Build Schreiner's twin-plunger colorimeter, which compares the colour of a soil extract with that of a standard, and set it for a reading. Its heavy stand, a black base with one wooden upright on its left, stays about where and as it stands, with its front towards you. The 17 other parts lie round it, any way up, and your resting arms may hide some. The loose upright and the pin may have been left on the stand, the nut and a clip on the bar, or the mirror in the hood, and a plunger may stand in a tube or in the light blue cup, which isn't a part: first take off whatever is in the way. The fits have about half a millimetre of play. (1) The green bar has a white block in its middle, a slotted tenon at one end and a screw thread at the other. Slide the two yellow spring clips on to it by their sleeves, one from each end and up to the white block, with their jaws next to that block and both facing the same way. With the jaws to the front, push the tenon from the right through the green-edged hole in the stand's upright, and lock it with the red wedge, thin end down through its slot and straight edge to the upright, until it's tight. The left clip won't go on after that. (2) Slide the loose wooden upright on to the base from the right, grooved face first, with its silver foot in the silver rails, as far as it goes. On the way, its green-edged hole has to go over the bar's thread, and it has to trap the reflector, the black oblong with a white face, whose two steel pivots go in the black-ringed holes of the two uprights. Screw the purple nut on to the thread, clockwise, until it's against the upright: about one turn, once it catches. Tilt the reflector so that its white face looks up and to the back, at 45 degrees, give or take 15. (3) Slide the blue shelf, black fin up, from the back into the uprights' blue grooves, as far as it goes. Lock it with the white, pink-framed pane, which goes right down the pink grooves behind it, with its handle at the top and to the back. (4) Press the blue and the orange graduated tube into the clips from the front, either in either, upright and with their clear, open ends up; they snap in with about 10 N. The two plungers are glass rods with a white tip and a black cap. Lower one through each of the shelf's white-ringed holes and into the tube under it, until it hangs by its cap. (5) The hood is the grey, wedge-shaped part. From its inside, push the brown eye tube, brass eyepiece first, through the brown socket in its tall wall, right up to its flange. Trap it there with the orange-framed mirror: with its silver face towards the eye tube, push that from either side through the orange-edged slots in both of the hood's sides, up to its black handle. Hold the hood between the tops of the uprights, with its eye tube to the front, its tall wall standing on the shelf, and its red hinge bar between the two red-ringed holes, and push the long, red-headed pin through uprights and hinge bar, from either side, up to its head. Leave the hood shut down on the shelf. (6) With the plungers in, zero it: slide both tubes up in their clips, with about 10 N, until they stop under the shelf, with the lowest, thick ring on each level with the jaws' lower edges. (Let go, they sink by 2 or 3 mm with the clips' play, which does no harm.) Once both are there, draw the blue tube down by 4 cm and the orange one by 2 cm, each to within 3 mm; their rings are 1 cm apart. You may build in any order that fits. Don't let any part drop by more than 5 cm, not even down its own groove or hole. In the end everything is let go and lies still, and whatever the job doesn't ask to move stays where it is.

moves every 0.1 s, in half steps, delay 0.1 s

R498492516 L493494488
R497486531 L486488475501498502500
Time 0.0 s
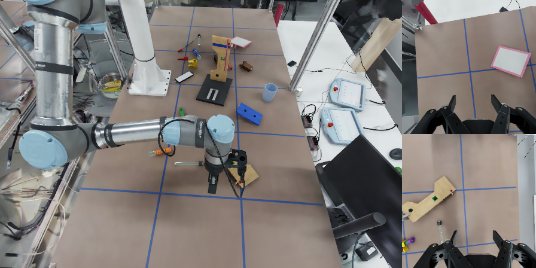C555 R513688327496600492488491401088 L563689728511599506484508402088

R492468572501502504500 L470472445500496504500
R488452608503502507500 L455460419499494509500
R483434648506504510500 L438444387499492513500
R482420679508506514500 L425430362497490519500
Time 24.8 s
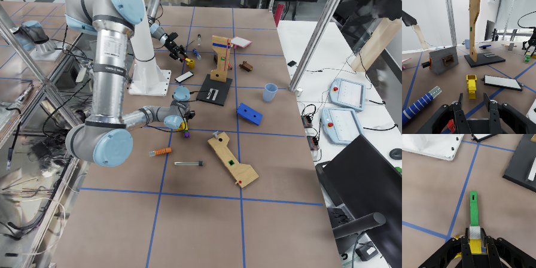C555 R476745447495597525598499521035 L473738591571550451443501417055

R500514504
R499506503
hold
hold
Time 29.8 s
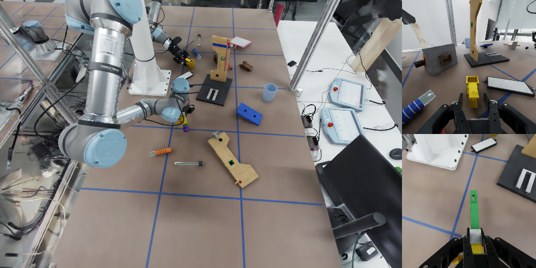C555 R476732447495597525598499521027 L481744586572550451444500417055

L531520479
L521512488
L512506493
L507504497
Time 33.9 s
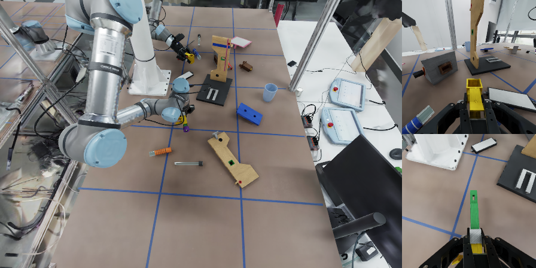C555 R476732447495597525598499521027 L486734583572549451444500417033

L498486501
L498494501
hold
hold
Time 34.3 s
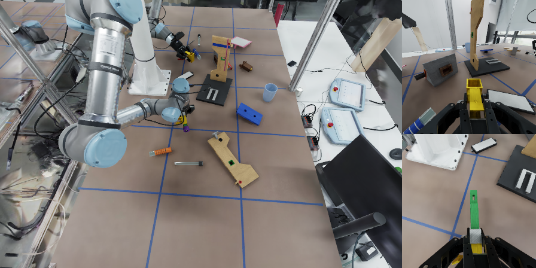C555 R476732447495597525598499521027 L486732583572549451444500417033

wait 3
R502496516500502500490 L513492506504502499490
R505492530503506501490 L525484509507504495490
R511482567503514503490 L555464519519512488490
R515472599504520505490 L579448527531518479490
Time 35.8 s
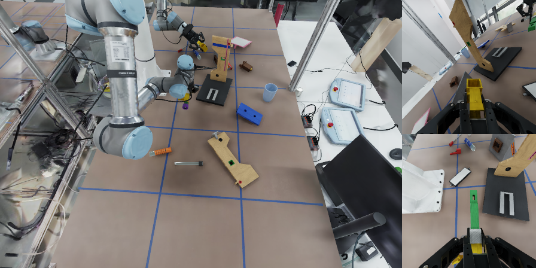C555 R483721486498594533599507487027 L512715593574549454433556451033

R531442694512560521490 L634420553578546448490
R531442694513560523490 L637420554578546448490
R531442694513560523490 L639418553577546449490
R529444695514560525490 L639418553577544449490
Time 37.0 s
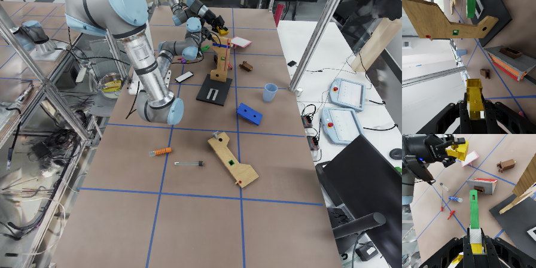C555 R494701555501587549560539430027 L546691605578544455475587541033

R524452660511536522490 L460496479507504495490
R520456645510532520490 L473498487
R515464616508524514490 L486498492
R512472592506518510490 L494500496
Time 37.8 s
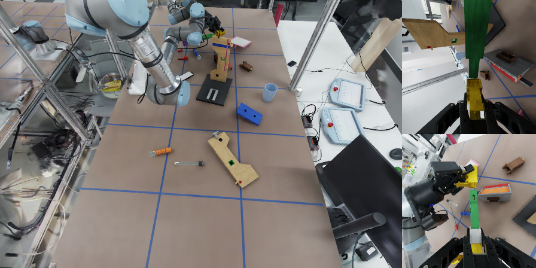C555 R499692582502584555538550422027 L541690602578544455478586546033

R498498507
R498500505
R497500503
hold
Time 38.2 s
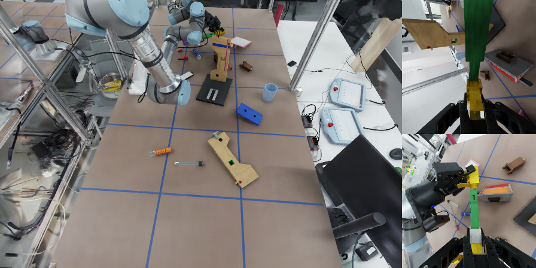C555 R499692583502584554538550422027 L541690602578544455478586546033

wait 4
L494496502
L488494503
L481492501
L475494497
L474496495
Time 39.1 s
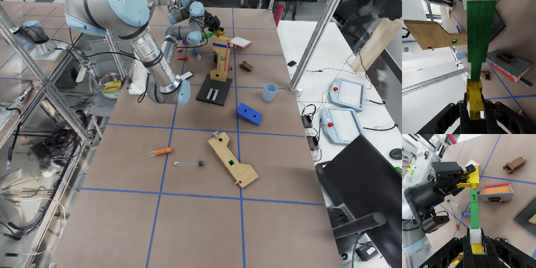C555 R498692583502584554537550422027 L540689602578543455478586546033

L476498492
L480500493
L483500494
L485500495
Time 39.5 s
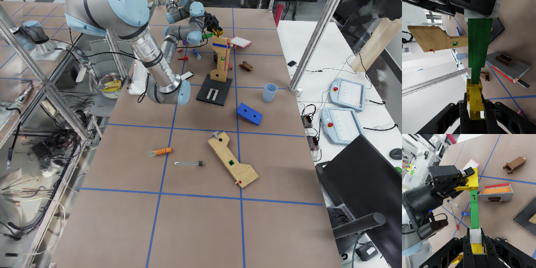C555 R498692583502584554537550422027 L537689601578543455478586546033

L488500496
L487500494
L485500495
L482500492
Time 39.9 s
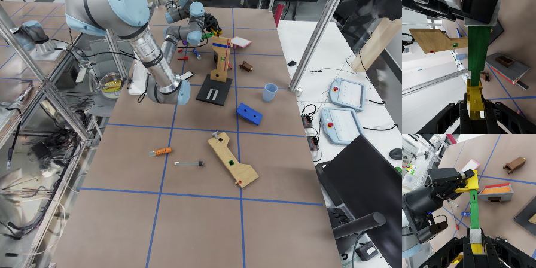C555 R498692583502584554538550422027 L536689601578543455478586546033

L477500490
L474502489
L471502488
L470502488
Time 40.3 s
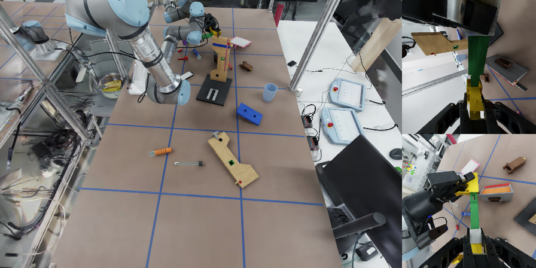C555 R498692583502584554538550422027 L533689600578543455478586546033

L470500488
L470500488
L471500488
L475500491
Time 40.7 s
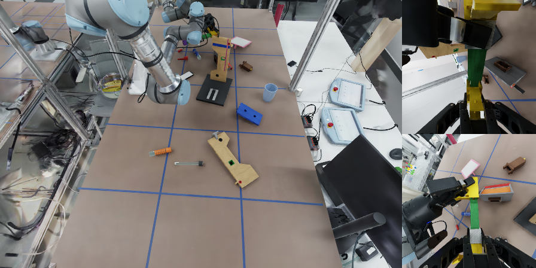C555 R498692583502584554538550422027 L530689598578543455478586546033

L479500491
L483500494
L485500495
L487500494
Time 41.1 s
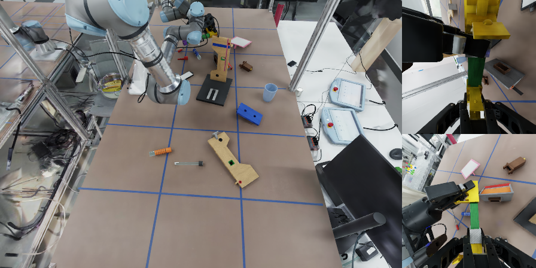C555 R498692583502584554538550422027 L528689597578543455478586546033

L488500496
L488500496
L488500496
L488500496
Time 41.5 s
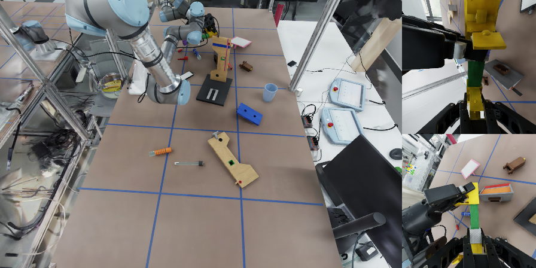C555 R498692583502584554538550422027 L526689596578543455478586546033

L490500495
L490500495
L490500495
L484500493
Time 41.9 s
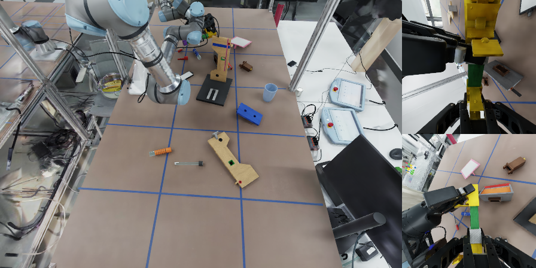C555 R498692583502584554538550422027 L525689596578544455478586546033

L482500492
L477500490
L474500489
L471500488
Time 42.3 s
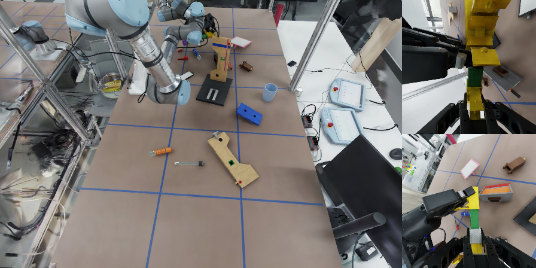C555 R499692583502584554537550422027 L523689595578543455478586546033

L470500488
L469500486
L469500486
L469500486
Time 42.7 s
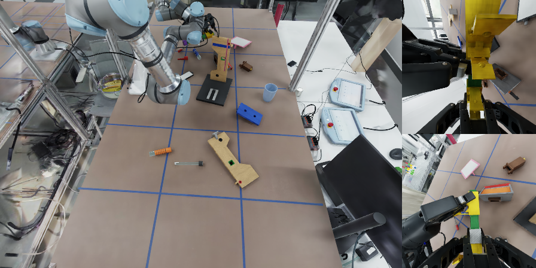C555 R498692583502584554537550422027 L520689593578543455478586546033

L469500486
L469500486
L471498488
L474498489
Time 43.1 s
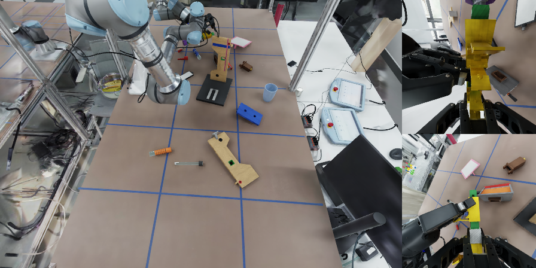C555 R498692583502584554538550422027 L517689592578544455478586546033

L479498491
L482498492
L484500493
L487500494
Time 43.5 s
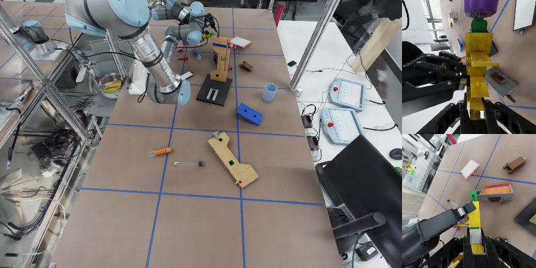C555 R498692583502584555538550422027 L514689591578544455478586546033

L492500497
L494500496
L495500498
L497498497
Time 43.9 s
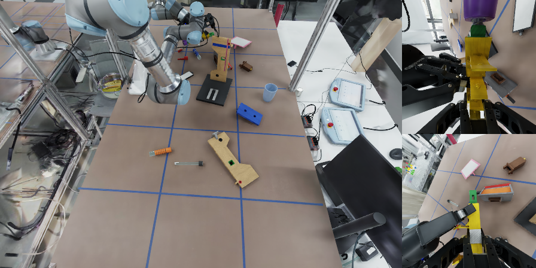C555 R498692583502584555538550422027 L513689590578543456478586546033

L497498499
L497498497
L497498499
L497500497498502501522
L497500497498502501522
L497498499498502501522
L497500499498502501522
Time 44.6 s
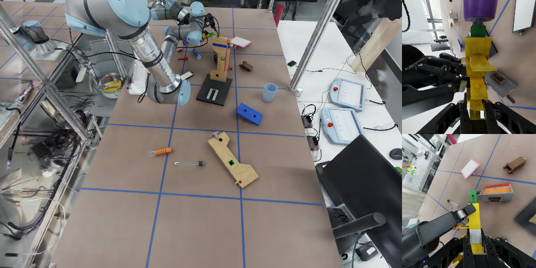C555 R498692583502584555538550422027 L513689590578543455478586546035

L498500501500500500517
hold
hold
hold
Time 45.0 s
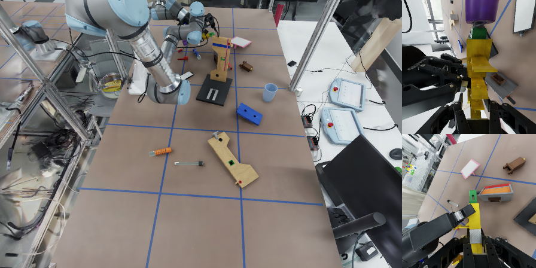C555 R499692583502584554538550422027 L513689590578543455478586545055

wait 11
R503502486 L488492507
R505504470499496498490 L474486515
R494508436496488495490 L456476526
R484508405493482492490 L442468533
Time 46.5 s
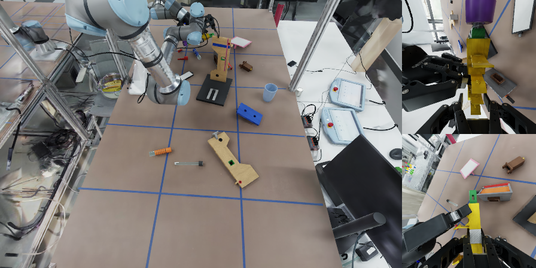C555 R499693582501584554538550422027 L512688591578543455478586545055

R462514371488470485490 L445466534493488509500
R445516348484462481490 L451468534484476519500
R443518331480456478490 L464468535473458534500
R446518324478450476490 L473470536464444546500
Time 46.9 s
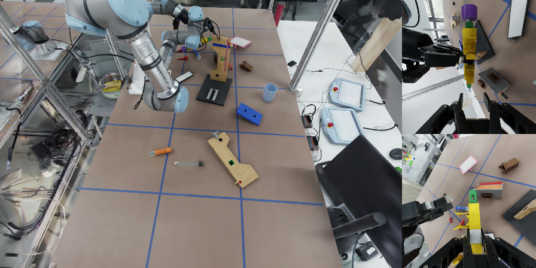C555 R495695568500586550549544424027 L505685595578545457473587542055

R465518318477450475490 L484470536456432558500
R487518314477448475490 L491470538452422564500
R521516311477450475490 L496472538449416567500
R548516309478450476490 L501472540446412571500
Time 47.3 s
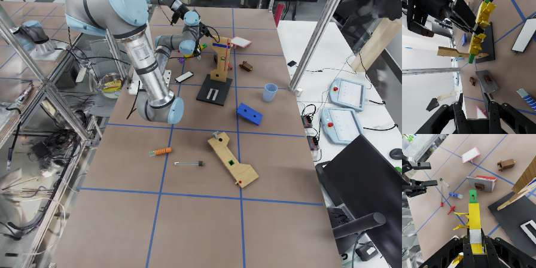C555 R491697546500591542567531433027 L503681598576556468446582517055

R573516313479454478490 L503472540445408573500
R593516315480456478490 L501472536443406574500
R612514325481458479490 L500474534444406576500
R624514333482460481490 L500474532442406576500
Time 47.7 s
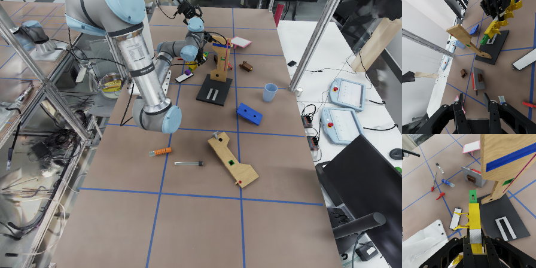C555 R498700524501594533582518446027 L503678602566573480425561476055

R629512357485464482490 L499472530442406576500
R629514379485468484490 L498472529442406576500
R618510417489474487490 L498470527442406576500
R606508452489476489490 L498470527442406576500
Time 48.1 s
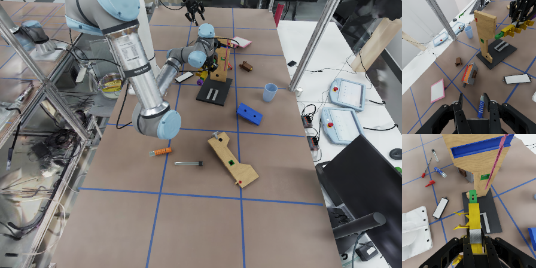C555 R513701506504596527590508458027 L503676606547587483428526435055

R584504495493482492490 L496470527442406576500
R567500529495486493490 L496468527442406576500
R548500546496492495490 L496466527443410574500
R536498553 L496464529446414571500
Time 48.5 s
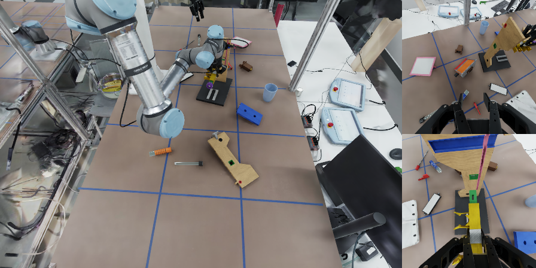C555 R524702503505597524594504465027 L502672609526593475457487410055

R524498540 L497466531454426563500
R514498529 L497466531459436555500
R505500519 L496470529469450542500
R502500510 L498474527476462533500
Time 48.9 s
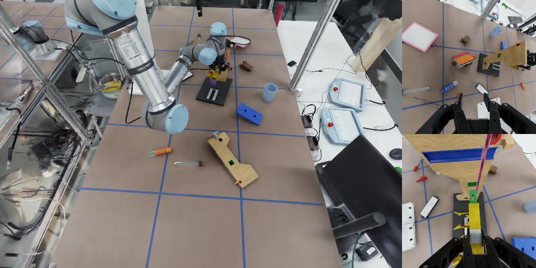C555 R528702508506597523594502467027 L502668612511592461495462408055

R500500506 L499482520485474521500
L499490513490484513500
L501496508496492506500
L502498506
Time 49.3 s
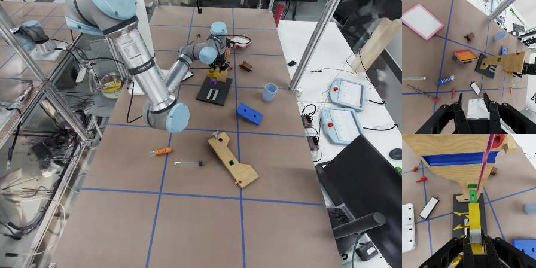C555 R528702509506597523594502467027 L501665615506589455510455412055

L501500504
hold
hold
hold
hold
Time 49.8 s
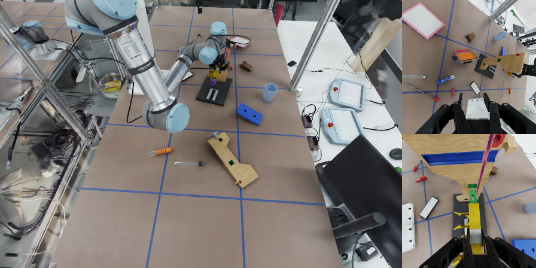C555 R528702509506597523594502467027 L502665615506589455512454412055

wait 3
R504498505
R508496510501500497490
R508496516
R511498522
R511500522
R508502520
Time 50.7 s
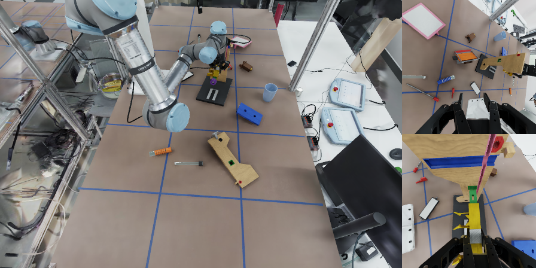C555 R528702510507597524594501467027 L502665615506589455512455412055

R505502519
R504502516
R504502516
R504502516
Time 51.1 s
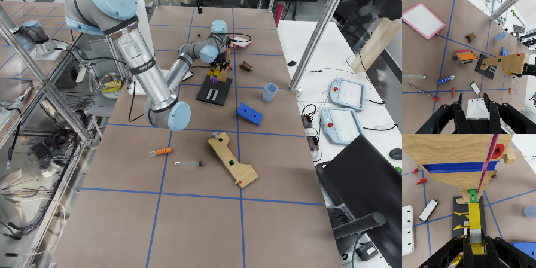C555 R529702512507597524594501467027 L502665615506589455512454412055

R506502521
R508502525
R509502529
R510504531
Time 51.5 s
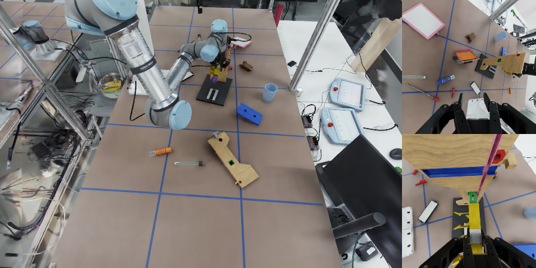C555 R530701514507597524594501467027 L502665615506589455512454412055

R510504531
R508504531
R508504531
R507502529
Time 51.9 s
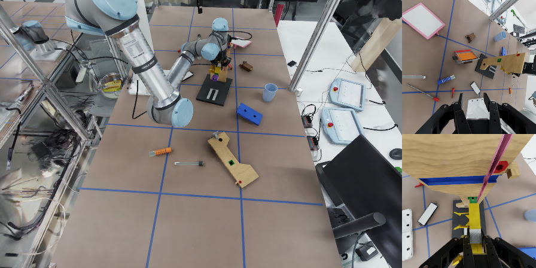C555 R531702518507597524594501467027 L502665615506589455512454412055

R508502525
R506502521
R505502517
R504502516
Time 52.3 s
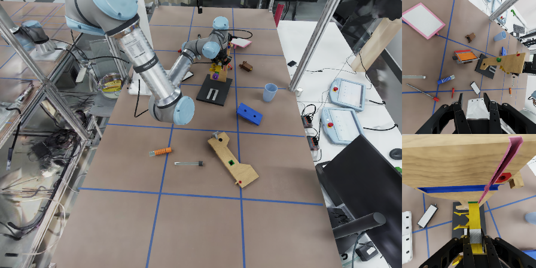C555 R532701521507597524594501467027 L502665615506589455512454412055

R503502512
R501504508
R500502506
R500500500
